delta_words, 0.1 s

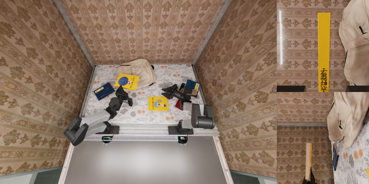R 175 800 451, -78 11 61, 10 99 -6, 63. L -178 756 483, 32 4 95, 0 100 -4, 12. Camera 956, -3 87 50, 100 4 0

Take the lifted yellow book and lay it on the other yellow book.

R left 13 up 15 tipaway 5 ccw 3 tipleft 5 open 1 L right 63 up 21 near 2 tipaway 6 ccw 1 tipright 6 close 12
